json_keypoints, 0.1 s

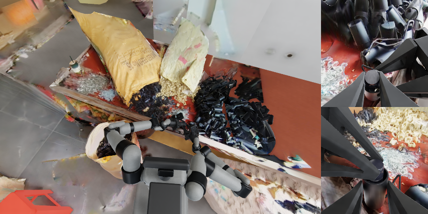R 396 -138 42, 84 50 -20, 51 -86 0, 31. L 407 -125 70, 25 -87 -43, -96 -27 0, 18. Camera -163 20 1174, 53 3 -85, 7 -100 1
{"right": {"points": [295.3, -198.7, 66.1, 383.1, -116.4, 42.5, 409.3, -160.2, 42.5]}, "left": {"points": [377.5, -21.0, 121.6, 388.7, -130.4, 70.0, 425.5, -120.0, 70.1]}}

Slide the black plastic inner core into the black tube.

{"right": {"points": [295.5, -198.8, 66.3, 384.8, -119.0, 42.7, 408.0, -157.7, 42.7]}, "left": {"points": [377.4, -21.0, 121.6, 390.9, -129.8, 70.0, 423.3, -120.7, 70.1]}}
